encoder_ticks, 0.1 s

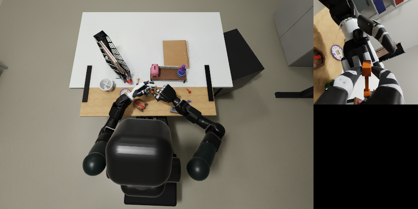R joints -41 -36 55 -9 -24 3 -16, 429 2 205, 33 92 -21, 52 1 85, 13, tips 6 57 209, 13 87 202, -3 55 138, -25 64 135, -47 75 136. L joints -30 12 -15 0 -37 23 -16, 451 3 237, 6 -73 68, 86 -31 -42, 50, tips 6 40 185, 15 140 186, 25 88 133, 47 96 126, 69 107 120. Camera 31 -35 1120, 32 0 -95, 4 -100 1
1578,1639,2674,1950,1777,2086,1866,13,6,57,209,13,87,202,-3,55,138,-25,64,135,-47,75,136,1708,2187,1878,2048,1623,2312,1869,50,6,40,185,15,140,186,25,88,133,47,96,126,69,107,120

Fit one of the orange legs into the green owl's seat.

1578,1639,2674,1950,1777,2086,1866,0,6,57,209,13,87,202,-3,55,138,-25,64,135,-47,75,135,1630,2317,1836,2139,1702,2200,1748,66,5,36,183,15,143,186,25,88,133,47,96,126,69,107,120
